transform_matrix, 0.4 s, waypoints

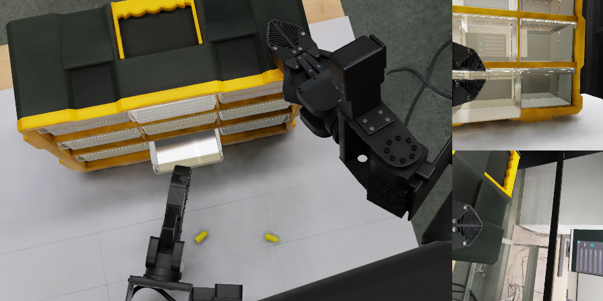R 427 -100 330, 88 26 -39, 28 -96 0, 0. L 315 69 101, 93 -36 -9, -9 3 -100, 13. Camera 153 32 960, 21 -5 -98, -22 -98 0
right matrix: 0.376 0.285 0.882 0.427 0.110 -0.959 0.262 -0.100 0.920 -0.001 -0.392 0.330; gripper: 0.000
left matrix: -0.366 -0.086 0.927 0.315 -0.931 0.032 -0.365 0.069 0.002 -0.996 -0.092 0.101; gripper: 0.013

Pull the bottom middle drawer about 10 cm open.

right matrix: 0.393 0.285 0.874 0.425 0.115 -0.958 0.261 -0.100 0.912 -0.002 -0.410 0.323
left matrix: -0.362 -0.084 0.928 0.285 -0.932 0.031 -0.361 0.071 0.002 -0.996 -0.089 0.102; gripper: 0.003
